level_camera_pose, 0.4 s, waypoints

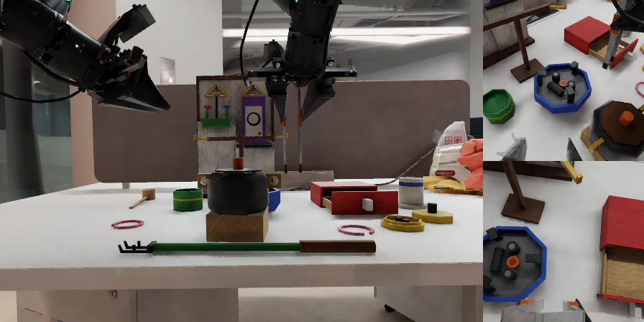R 87 -60 510, -6 72 70, 100 -1 10, 32. L -124 -71 443, 65 42 64, 70 0 -71, 28. Camera 118, 0 3 100, 100 2 0
R522485377494572570600499510032 L469482361565542564570500429028

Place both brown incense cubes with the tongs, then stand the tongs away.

R535488371493571570599499511029
